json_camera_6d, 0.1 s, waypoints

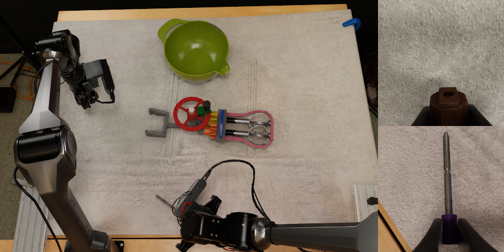R -9 221 899, -45 -1 89, 60 -74 29, 11. L -285 -84 1053, 7 39 92, 32 86 -39, 24. Camera 968, -7 -37 -93
{"right": {"position": [-0.009, 0.221, 0.899], "rotation": [-0.660, -0.668, -0.343, 0.601, -0.744, 0.293], "gripper": 0.011}, "left": {"position": [-0.285, -0.084, 1.053], "rotation": [0.944, -0.325, 0.062, 0.322, 0.861, -0.393], "gripper": 0.024}}

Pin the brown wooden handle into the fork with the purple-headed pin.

{"right": {"position": [-0.031, 0.198, 0.904], "rotation": [-0.538, -0.793, -0.285, 0.759, -0.603, 0.245], "gripper": 0.000}, "left": {"position": [-0.249, -0.087, 1.035], "rotation": [0.852, -0.505, 0.140, 0.518, 0.771, -0.371], "gripper": 0.000}}
